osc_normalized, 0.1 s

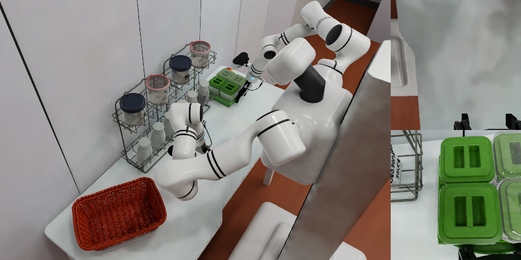R 382 -380 28, 30 -2 -95, -4 -100 0, 61. L 277 111 155, 8 -34 -94, 100 3 7, 61. Camera -144 757 1102, 39 -56 -73, -82 -58 1

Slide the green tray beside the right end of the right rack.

[0.066, -0.003, 0.002, 0.000, 0.000, 0.000, -1.00, 0.000, 0.000, 0.000, 0.000, 0.000, 0.000, -1.00]
